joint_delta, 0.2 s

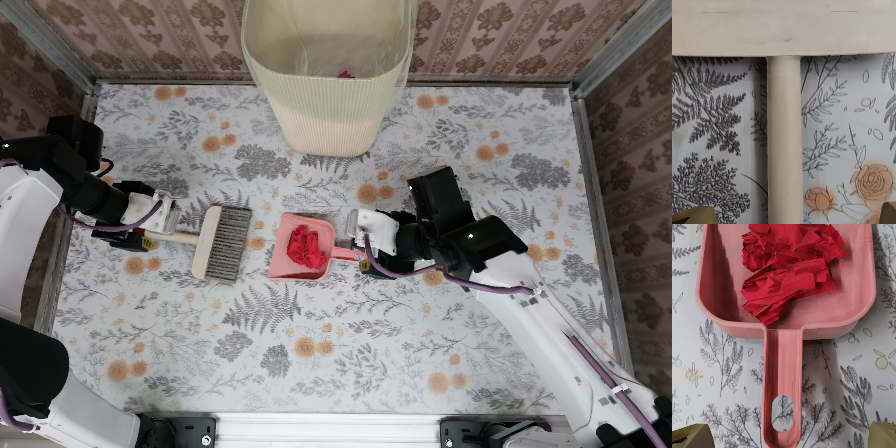R joints 23 102 76 -41 -32 -53, 337 -68 121, 8 61 -79, 99 -13 0, 56. L joints 9 120 102 -79 13 106, 378 326 98, -9 -24 -97, -99 14 6, 54. Camera 214 -14 750, 25 0 -97, 1 -100 0

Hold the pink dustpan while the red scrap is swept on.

done
